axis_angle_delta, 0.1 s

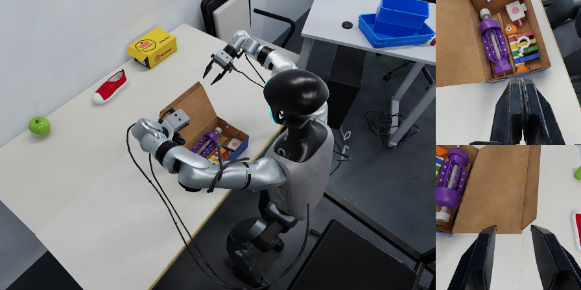R 396 -105 232, 19 76 -63, 89 14 44, 32. L 282 155 223, -13 -59 -79, -97 25 -3, 0. Camera -145 516 958, 37 -46 -81, -78 -63 0

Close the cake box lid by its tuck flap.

right position: 1.6 -0.2 0.5; rotation: 0.65 0.22 -0.72 8.2; gripper: 3.2
left position: 0.9 0.2 -1.5; rotation: -0.45 0.19 0.87 7.9
